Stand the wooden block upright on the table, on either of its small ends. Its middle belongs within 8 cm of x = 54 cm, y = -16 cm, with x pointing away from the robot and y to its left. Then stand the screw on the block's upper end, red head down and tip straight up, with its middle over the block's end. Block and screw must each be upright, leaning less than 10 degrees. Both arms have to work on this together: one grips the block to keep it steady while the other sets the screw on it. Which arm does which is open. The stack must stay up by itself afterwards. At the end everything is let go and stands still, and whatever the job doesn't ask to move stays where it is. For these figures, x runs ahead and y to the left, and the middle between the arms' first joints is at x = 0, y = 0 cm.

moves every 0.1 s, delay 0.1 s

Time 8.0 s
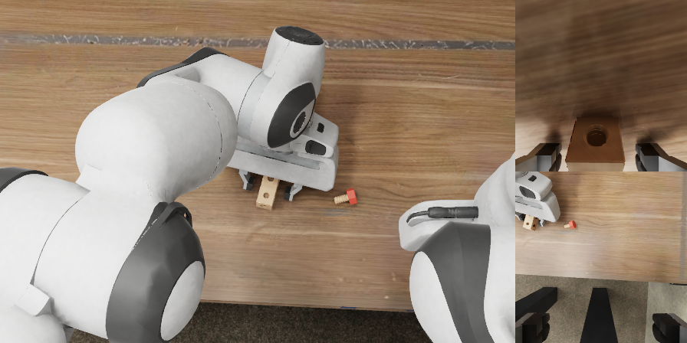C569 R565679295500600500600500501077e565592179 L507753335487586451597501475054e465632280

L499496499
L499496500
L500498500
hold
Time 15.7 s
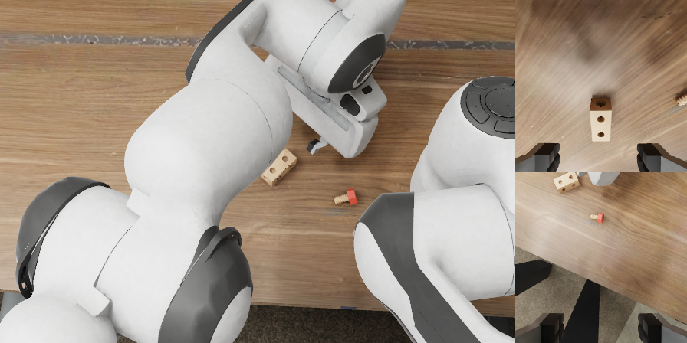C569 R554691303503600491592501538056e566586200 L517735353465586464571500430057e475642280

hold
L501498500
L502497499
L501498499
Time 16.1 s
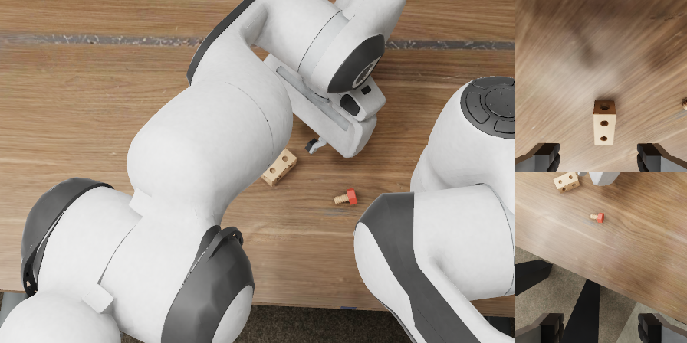C569 R554691303503600491592501538056e566586200 L517735354464586464572501430057e475643280

hold
hold
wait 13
L495511493
L491522488500501499500
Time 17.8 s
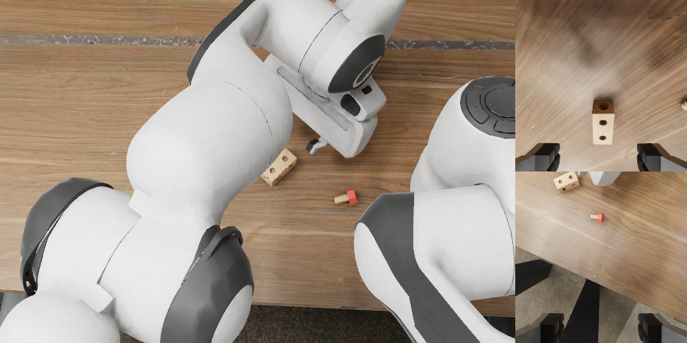C569 R554691303503600491592501538056e566586200 L517737352464586464572500430057e475643280

L488529485
L490523488
L490519489
L492514491
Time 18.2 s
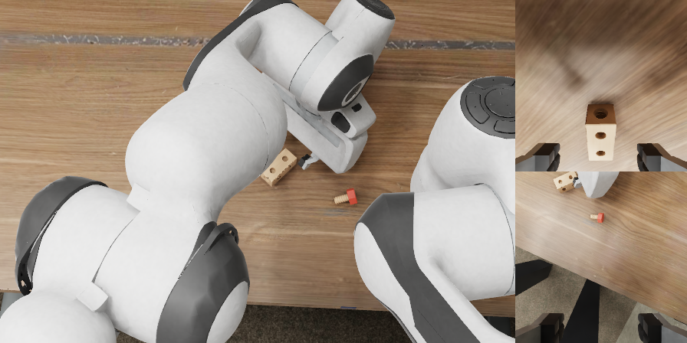C569 R554691303503600491592501538056e566586200 L514745349464586463571499430057e474642280

L493512492
L494510493
L495509495
L495507496
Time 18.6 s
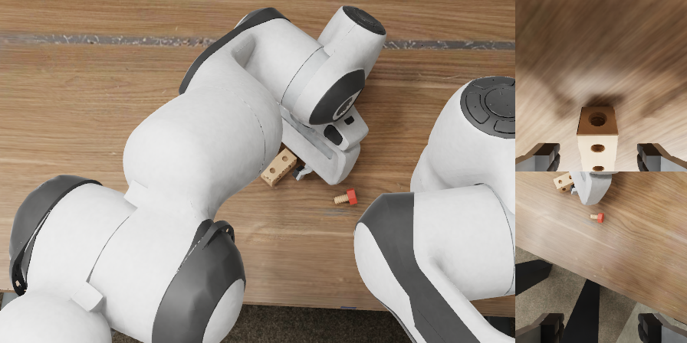C569 R554691303503600491592501538056e566586200 L512749346464586463571499429057e473641281

L496507497
L496506498
L496506498
L496505499
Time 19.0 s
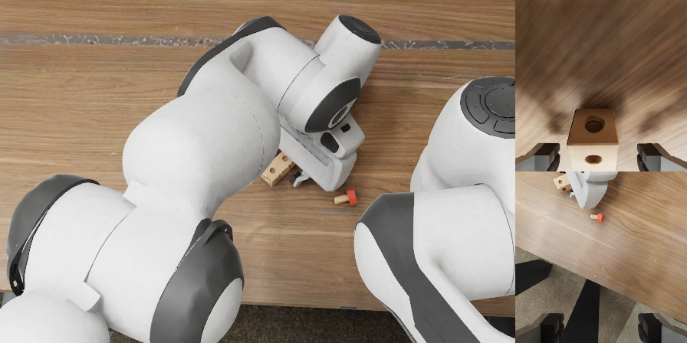C569 R554691303503600491592501538056e566586200 L511751345464586463571499429057e473641281

L497503500
L498501502
L499499503
L499498503
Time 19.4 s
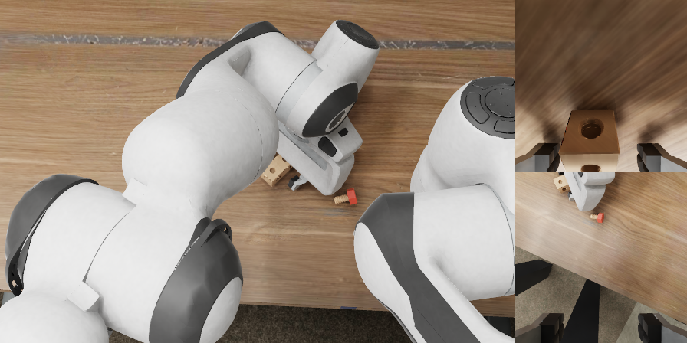C569 R554691303503600491592501538056e566586200 L511752344464586463571499429057e473641281

L499498503
L499499503
L499499502
L498500502
L498500501
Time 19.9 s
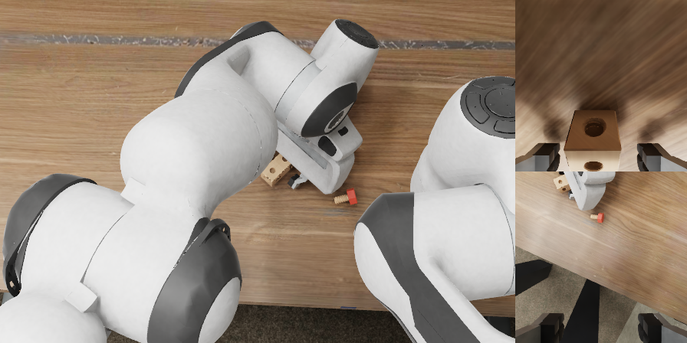C569 R554691303503600491592501538056e566586200 L511752345465587464571499430057e473640280

hold
hold
hold
hold
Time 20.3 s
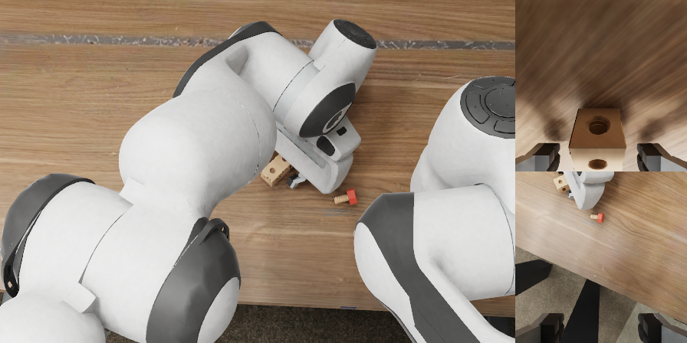C569 R554691303503600491592501538056e566586200 L510752345465587464571500430057e472639280

hold
L501500500500501500462
L501500500500501500462
L501500500500501500479
L501500500500501500493
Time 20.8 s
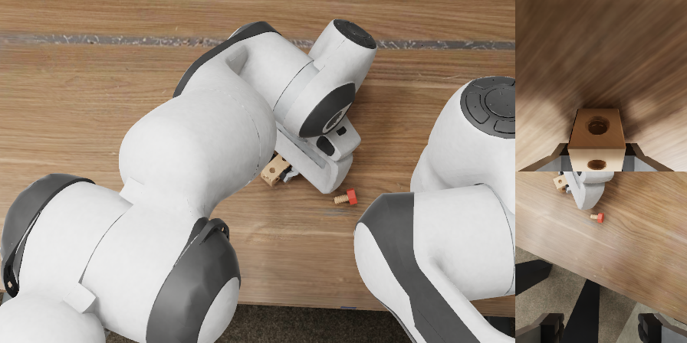C569 R554691303503600491592501538056e566586200 L510752345465587464571500430027e472639280

L501499500500501500493
L501499500500501500493
L501495500
L500492500
L500483501503504496490
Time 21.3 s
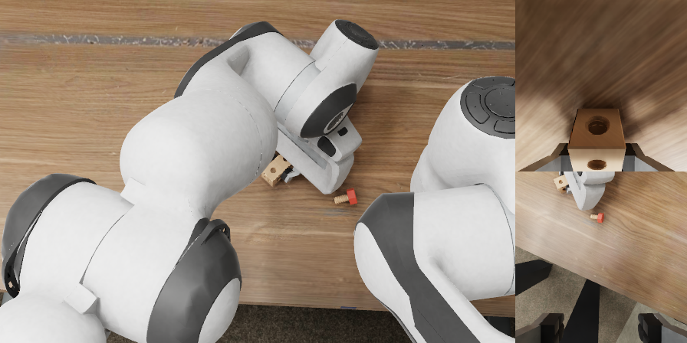C569 R554691303503600491592501538056e566586200 L511751345465587465571500429027e472638280

L499475502507508492490
L498467502510512487490
L496462501512514484490
L493460501512516482490
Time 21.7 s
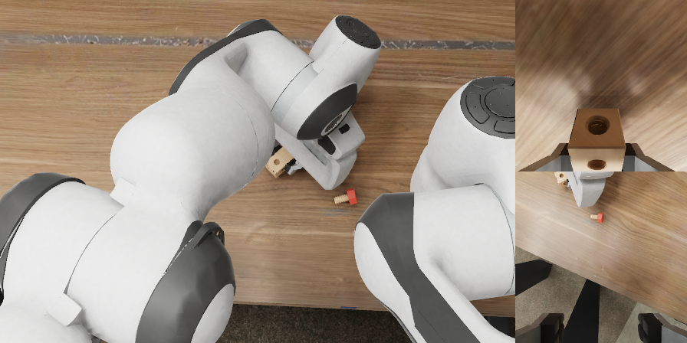C569 R554691303503600491592501538056e566586200 L513743348473594480563501422027e469628276

L492462501511516481490
R498504503499496499500 L492466502510517480490
R495508506498493499500 L493470503510517480490
R489516512496485498500 L494474505510517479490
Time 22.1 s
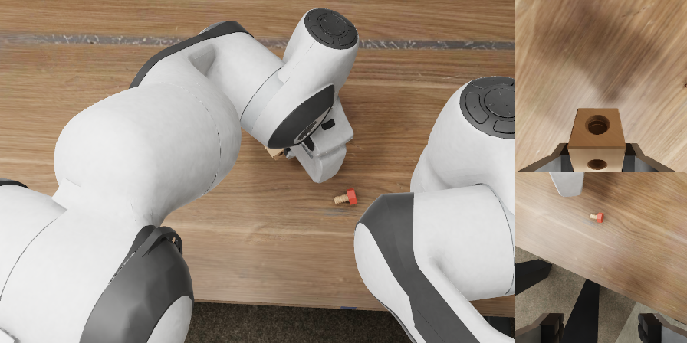C569 R554692303504599491591500541056e566586202 L512733351490599496549501413027e461617272

R483523518495479498500 L495476506509516479490
R478529523494475497500 L496479508507516478490
R475533528494473497500 L497481510506515477490
R472535531494473496500 L498484512506515476490
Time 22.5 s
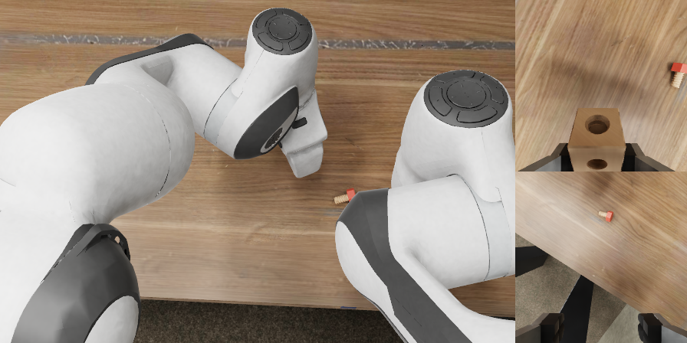C569 R549697306511599487580499560056e564586212 L511727354511599505534501406027e452613270

R471535532494472496500 L499486514505515475490
R471535532494472496500 L499489515504515475490
R471535533495472497500 L501492518504516475490
R471535532495473497500 L502497520503515474490
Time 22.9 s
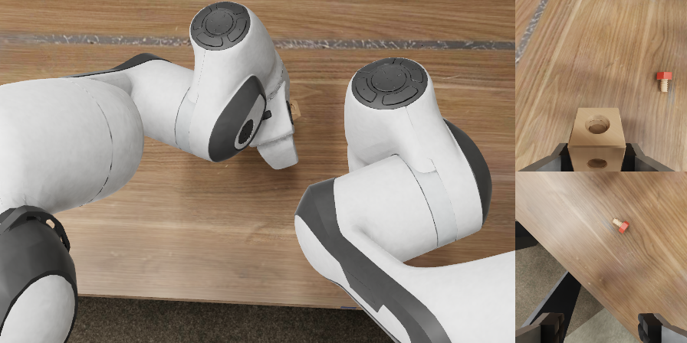C569 R543705312520597485564499577056e561587225 L510723357530595507520501402027e442613271

R471535532496473496500 L504500521502515472490
R472536530496473496500 L505503523501515471490
R473536529496472496500 L506504525500514470490
R475536528496472496500 L506506527499514469490
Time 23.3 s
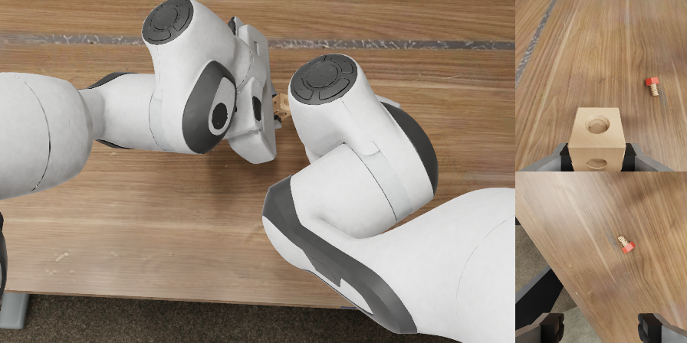C569 R536713320531594488539498592056e556591238 L510724359553585501501501400027e427622277

R477536527496472496500 L506507526497514469490
R480537525497473496500 L506508525496514468490
R482537523497473496500 L505508524495514468490
R486529517498480498500 L504505522496509474490
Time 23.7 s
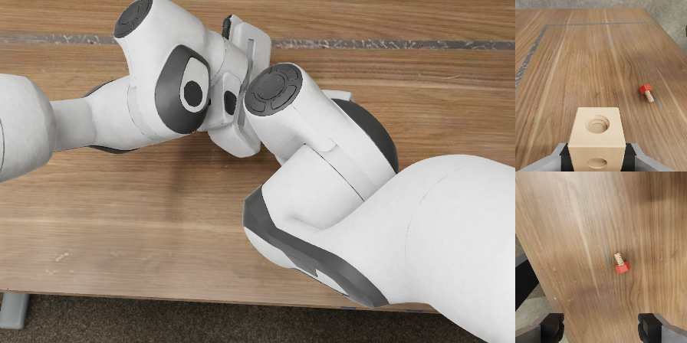C569 R532721326539592495518498598056e553595247 L511727361568573490486499401027e417634281

R490528514498481498500 L503505521496508475490
R492525512498482498500 L503504518495508477490
R494524511498482498500 L502503516495508477490
R494520508498487500500 L500500516496505481490e487550506
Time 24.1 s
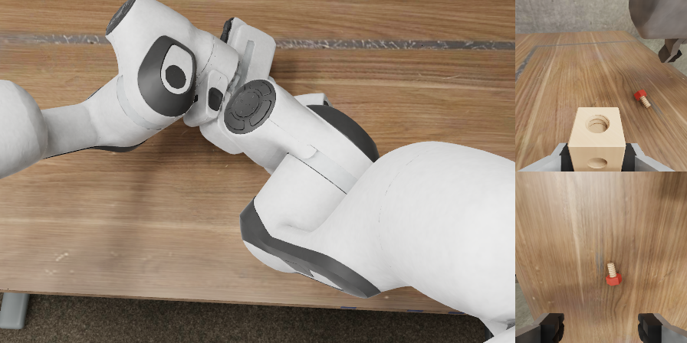C569 R531727329544590501500499600056e550598252 L512731362578559479475499403027e412648285

R495519507499488501500 L498498516497501485490e487541503
R497517506499489501500 L496496515498500489490
R498517505499489500500 L494495514499499492490
R498517504499489500500 L493495512499500494490
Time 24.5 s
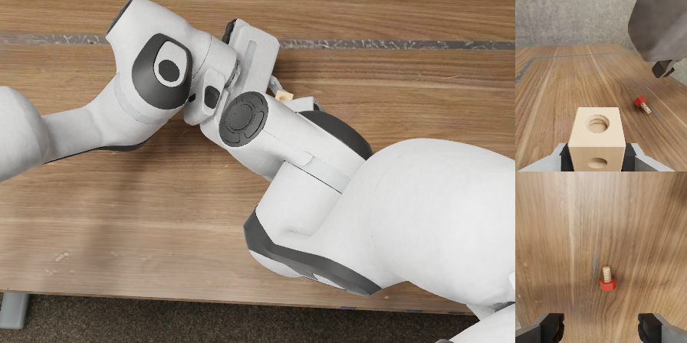C569 R531729330546589504492499600056e549600254 L513732363581554478474499403027e411654286

R498518503499489500500 L493494511500500495490
R498518503498489500500 L493496510500500496490e490519499
R498516502498492501500 L495499507500499497490e492517499
R497513501498494502500 L498501503
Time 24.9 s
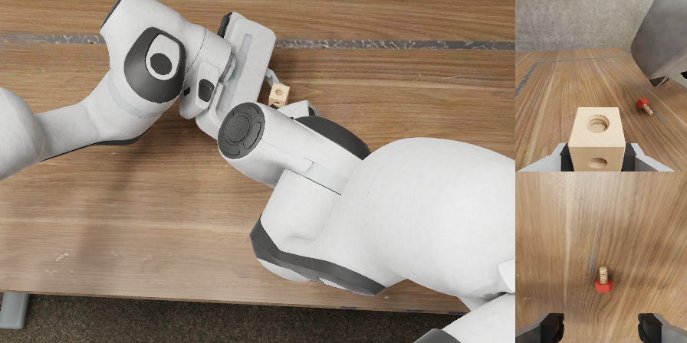C569 R532732331548588508485499599056e549601256 L511730366583551478473501404027e409657286

R496510501498495502500 L502502500
R496509501499496503500 L504501498
R495508500499497503500 L504498498
R495508500499497503500 L502497499
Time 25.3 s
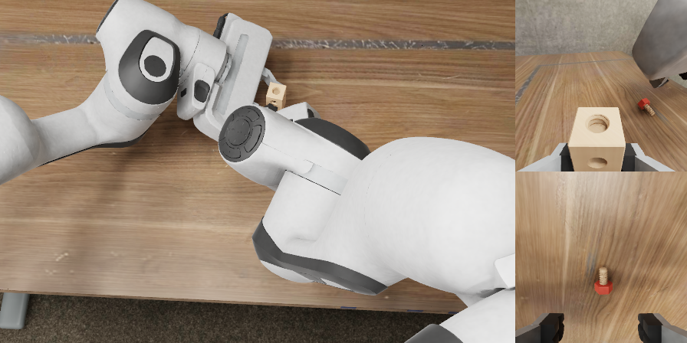C569 R531733331547588509483499598056e549601257 L512731366585549478475500403027e408660285

R497508499498497502500
R498506499
R499503499
hold
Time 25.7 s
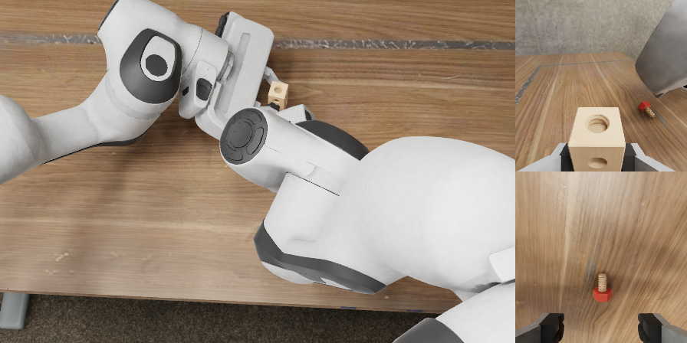C569 R531735331545589509480500598056e548602257 L512730366584549478475500403027e408660285

hold
hold
hold
L499502499
L499502500
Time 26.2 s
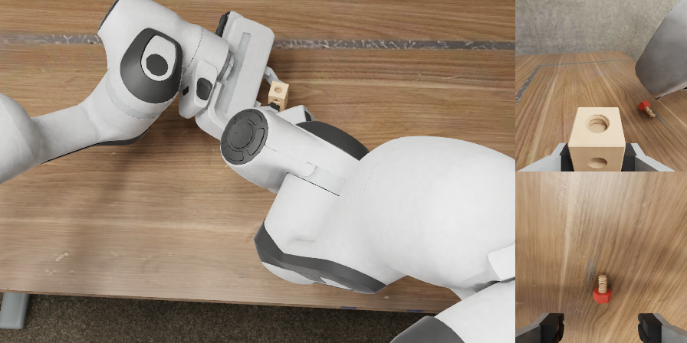C569 R531735331545589509480500598056e548602258 L512730366584550478474500403027e408660286

hold
hold
hold
hold
